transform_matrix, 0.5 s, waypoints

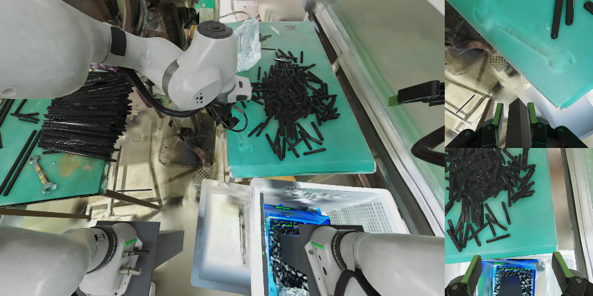R 346 -447 375, 45 -3 -89, 0 -100 3, 91. L 406 13 166, 2 -3 -100, -64 -77 1, 36. Camera 67 6 690, 43 0 -90, 1 -100 0
right matrix: 0.895 -0.001 0.446 0.346 0.012 -1.000 -0.027 -0.447 0.446 0.029 -0.895 0.375; gripper: 0.091
left matrix: 0.771 -0.637 0.023 0.406 -0.636 -0.771 -0.031 0.013 0.038 0.009 -0.999 0.166; gripper: 0.036

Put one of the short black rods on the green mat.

left matrix: 0.718 -0.696 0.001 0.435 -0.696 -0.718 0.001 -0.113 0.000 -0.001 -1.000 0.119; gripper: 0.035
